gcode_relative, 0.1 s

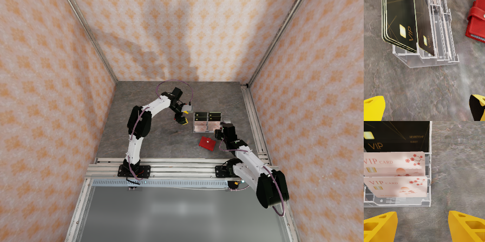R 254 -262 75, 71 1 -71, 1 -100 -1, 50. L 352 -25 95, -14 -61 -78, -99 8 12, 84. Camera -156 4 953, 49 0 -87, 1 -100 0

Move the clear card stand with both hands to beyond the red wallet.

M2
